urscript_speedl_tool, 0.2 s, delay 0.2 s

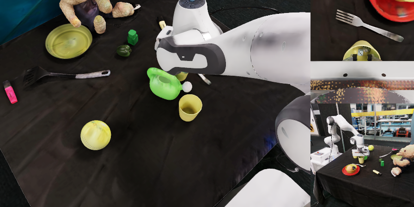R 98 694 509, 0 100 0, 86 0 -50, 23. Camera 761, 1 89 46, 100 -1 0

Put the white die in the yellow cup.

speedl(in_tool([0.000, 0.004, -0.133, 0.00, 0.00, 0.00]), a=5)
rq_move(184)
